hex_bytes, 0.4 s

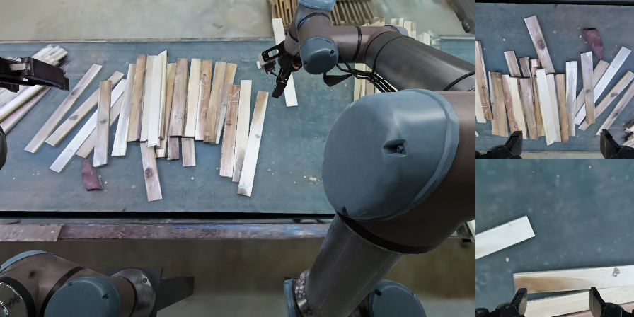R 129 622 567, -16 98 5, -29 0 -96, 72. L -369 336 316, -1 87 48, -100 -1 -1, 88. Camera 767, -1 90 43, 100 1 0

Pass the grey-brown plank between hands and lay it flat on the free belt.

873AD47FB7977BA5AC2C8800800800800800800000
